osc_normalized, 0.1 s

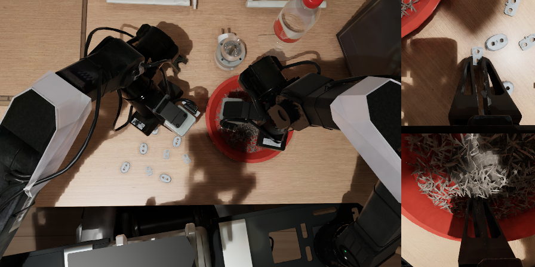R 230 -227 18, -1 0 -100, 95 -32 -1, 1. L 257 -49 15, -42 -41 -81, -69 72 -1, 8. Camera 149 -19 850, 10 -9 -99, -14 -99 8

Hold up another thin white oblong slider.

[0.000, -0.001, -0.002, 0.000, 0.000, 0.000, 1.00, 0.000, 0.000, 0.000, 0.000, 0.000, 0.000, 0.94]
